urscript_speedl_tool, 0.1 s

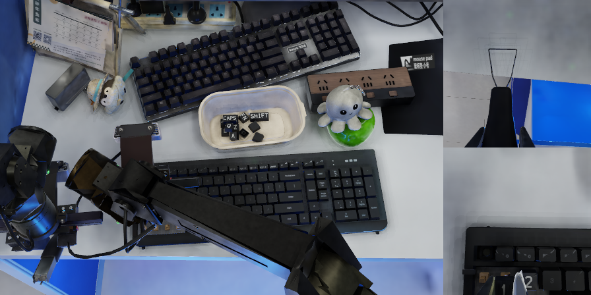R -146 828 337, -1 85 53, 100 -2 6, 14. L -279 794 219, 1 100 -9, 100 0 8, 24. Camera 878, -3 90 43, 100 3 0

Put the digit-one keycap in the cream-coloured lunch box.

speedl(in_tool([0.004, -0.001, -0.006, 0.00, 0.00, 0.00]), a=5) # right
rq_move(225) # right
speedl(in_tool([0.000, 0.000, 0.000, 0.00, 0.00, 0.00]), a=5) # left
rq_move(255) # left
